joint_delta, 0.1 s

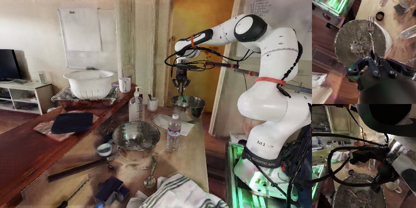R joints -79 30 42 -92 -10 98 27, 445 -385 190, -13 30 -94, 88 47 3, 21. Camera 214 636 505, 35 -86 -38, -92 -39 4

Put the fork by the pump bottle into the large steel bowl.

R515546484506445532475479
